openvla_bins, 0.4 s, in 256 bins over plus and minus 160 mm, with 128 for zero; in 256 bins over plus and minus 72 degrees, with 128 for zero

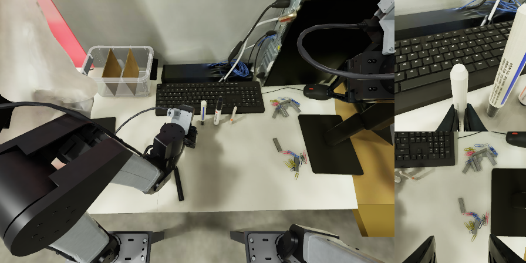R 275 -77 332, -2 1 100, 100 -2 2, 44. L -29 -39 593, 28 -63 72, 96 25 -15, 8. Camera 572, 0 -47 -88

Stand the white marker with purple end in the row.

128 128 128 128 128 128 115 128 128 128 128 128 128 4
